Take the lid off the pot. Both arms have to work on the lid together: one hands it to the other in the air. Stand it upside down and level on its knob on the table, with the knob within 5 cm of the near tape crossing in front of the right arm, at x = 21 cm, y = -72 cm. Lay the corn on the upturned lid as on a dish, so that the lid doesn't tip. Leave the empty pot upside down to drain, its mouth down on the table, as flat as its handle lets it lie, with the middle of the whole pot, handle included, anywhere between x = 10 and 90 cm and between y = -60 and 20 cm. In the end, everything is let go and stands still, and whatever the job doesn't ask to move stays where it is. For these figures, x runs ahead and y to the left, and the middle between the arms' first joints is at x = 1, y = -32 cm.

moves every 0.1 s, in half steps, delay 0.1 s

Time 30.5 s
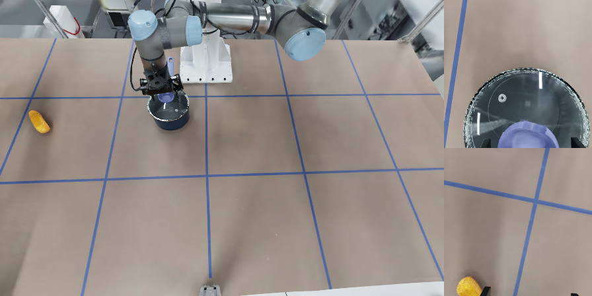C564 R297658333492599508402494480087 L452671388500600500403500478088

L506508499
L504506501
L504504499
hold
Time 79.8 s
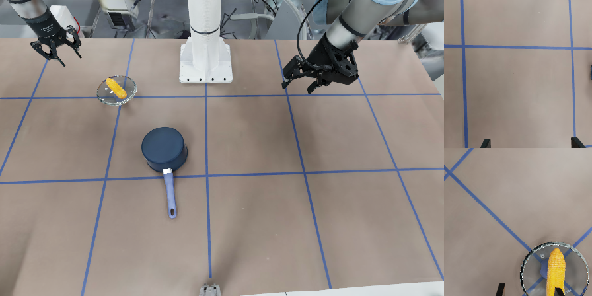C564 R368645406500600500572500569058 L564626365475597498403475495088

done
